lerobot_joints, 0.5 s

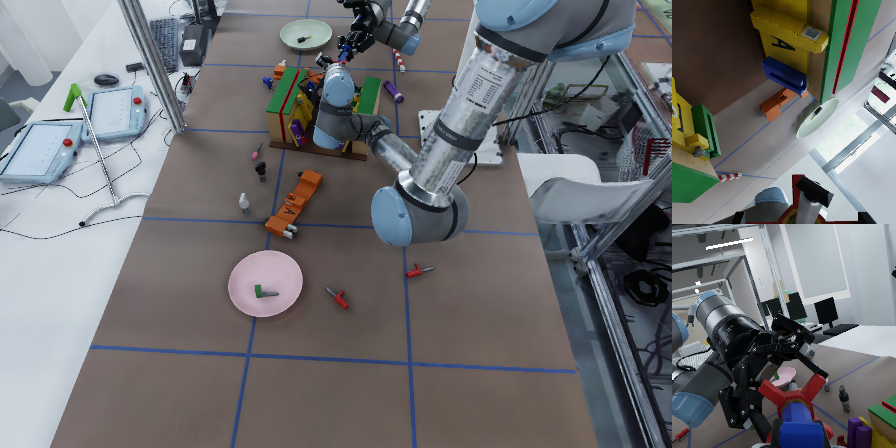R joints 24 -74 96 9 86 34, 398 -75 266, 40 90 -16, 85 -43 -31, 26. L joints -34 -125 -86 -173 -117 -153, 423 -23 254, 5 -90 -42, 77 -23 59, 83. Camera 377 1112 1026, 3 -58 -82, -100 -4 0
{"right_j1.pos": 23.8, "right_j2.pos": -73.5, "right_j3.pos": 96.2, "right_j4.pos": 8.7, "right_j5.pos": 85.7, "right_j6.pos": 33.7, "right_grip.pos": 30, "left_j1.pos": -34.4, "left_j2.pos": -125.2, "left_j3.pos": -85.5, "left_j4.pos": -173.0, "left_j5.pos": -117.3, "left_j6.pos": -152.5, "left_grip.pos": 95}

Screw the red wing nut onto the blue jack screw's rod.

{"right_j1.pos": 23.2, "right_j2.pos": -73.6, "right_j3.pos": 95.7, "right_j4.pos": 8.3, "right_j5.pos": 83.8, "right_j6.pos": 102.0, "right_grip.pos": 0, "left_j1.pos": -34.4, "left_j2.pos": -125.3, "left_j3.pos": -85.5, "left_j4.pos": -173.0, "left_j5.pos": -117.3, "left_j6.pos": -152.5, "left_grip.pos": 50}
